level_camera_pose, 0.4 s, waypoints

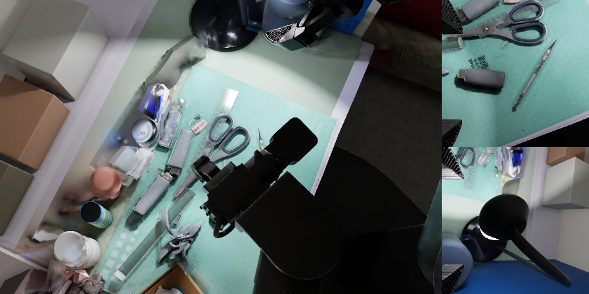R 88 678 383, -54 82 20, 29 -4 96, 105. L 14 804 91, -5 100 4, 68 6 -73, 105. Camera 878, 0 97 23, 100 0 0
R522669346446582520529496596105 L503701273495600504568506427105

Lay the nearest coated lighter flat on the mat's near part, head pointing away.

L505703275500600501559500419105
